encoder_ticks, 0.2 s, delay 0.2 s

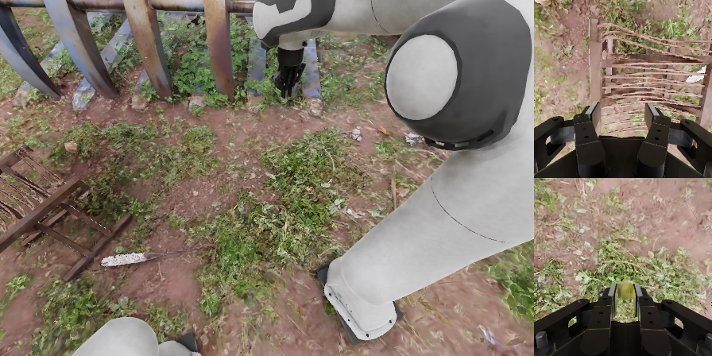R joints 4 3 -8 -112 1 115 -68, 569 -321 348, 0 0 -100, 33 -94 0, 18. L joints 36 22 -13 -75 5 97 30, 605 579 423, -1 0 -100, -78 -63 1, 52. Camera -1 -1 802, 51 -22 -83, -40 -92 0
2093,2084,1957,770,2055,3362,1270,18,2455,2302,1904,1193,2104,3149,2384,52

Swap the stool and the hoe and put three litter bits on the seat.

2093,2084,1957,770,2055,3362,1270,0,2449,2388,1912,1248,2116,3179,2396,52
